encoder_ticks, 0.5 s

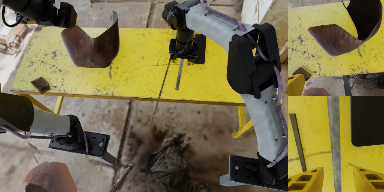R joints 39 138 120 -74 0 43, 357 -16 37, -2 -1 -100, -6 -100 1, 35. L joints 12 78 97 -84 5 11, 275 355 294, 44 1 -90, 0 -100 -1, 94. Camera -108 -14 699, 41 16 -90, 18 -98 -9
2497,3616,3418,1210,2047,2534,35,2190,2935,3154,1095,2109,2178,94

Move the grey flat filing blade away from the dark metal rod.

2499,3619,3386,1246,2047,2531,36,2190,2935,3154,1095,2109,2178,94
